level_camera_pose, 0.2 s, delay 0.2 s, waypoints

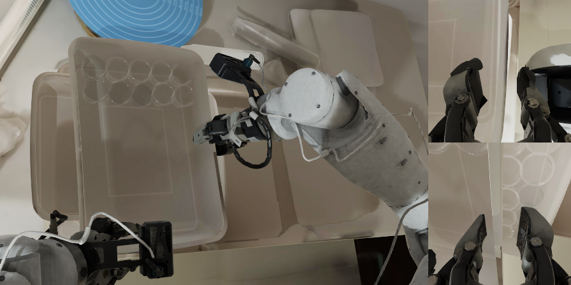R 364 677 266, -25 97 3, 96 25 15, 37. L 232 679 69, 75 61 26, 19 19 -96, 38. Camera 851, 47 83 32, 87 -49 0
R591669316475597503596525515037 L558670267575561526519519404038

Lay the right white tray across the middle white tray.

R595658317474597502596525516038 L557661268580556518519504402038
